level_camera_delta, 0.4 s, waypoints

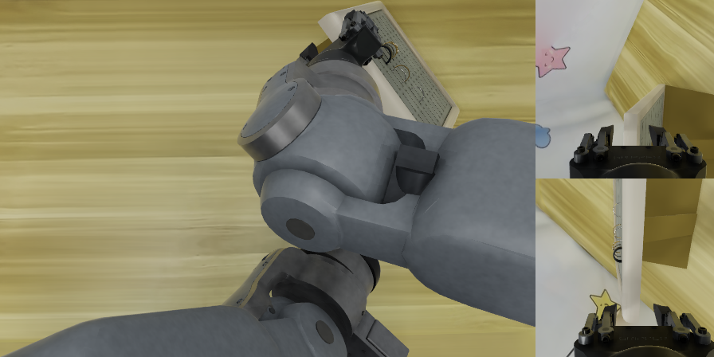R 85 628 150, 11 86 50, -73 41 -55, 47. L 179 626 25, 55 61 57, -49 79 -37, 48. Camera 829, 2 100 -1, 100 -2 0

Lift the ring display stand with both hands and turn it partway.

R502502506501501499453 L502506504500499500452
